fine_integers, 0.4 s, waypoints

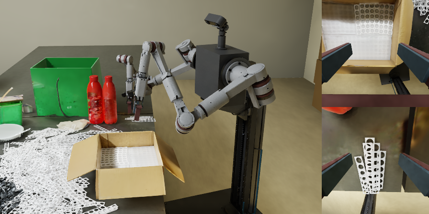R 403 -351 46, 4 9 -99, -37 -92 -10, 78. L 531 217 239, 17 -4 -98, -21 -98 0, 78. Camera 941 1678 839, -32 -88 -34, -94 34 0
40343,-35108,4609,-29843,5803,-367,7820,53147,21739,23944,30936,-3284,2761,7820

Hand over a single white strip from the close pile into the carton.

40325,-35094,4578,-29846,5846,-340,7620,53146,21742,23947,30947,-3326,2762,7516
